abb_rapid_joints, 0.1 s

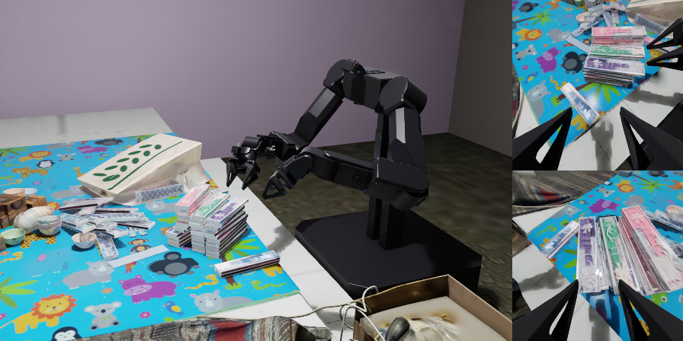R joints -39 4 39 -80 -28 1 60, 555 54 174, 56 49 -66, 65 -76 -1, 60. L joints 34 -45 -23 92 59 -18 -63, 520 279 233, 57 -42 -71, -60 -80 -1, 72. Camera 1076 1686 853, -32 -88 -34, -94 34 0
T_ROB_R: MoveAbsJ [-39.1,3.5,38.8,-80.1,-28.2,0.5,60.2], vmax, fine, tool0;
T_ROB_R: g_MoveTo 59.9;
T_ROB_L: MoveAbsJ [34.1,-45.5,-22.8,91.5,58.7,-17.8,-63.4], vmax, fine, tool0;
T_ROB_L: g_MoveTo 72.0;

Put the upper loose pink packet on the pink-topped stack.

T_ROB_R: MoveAbsJ [-38.4,7.2,36.2,-87.2,-29.5,-0.4,62.4], vmax, fine, tool0;
T_ROB_R: g_MoveTo 77.8;
T_ROB_L: g_MoveTo 71.8;
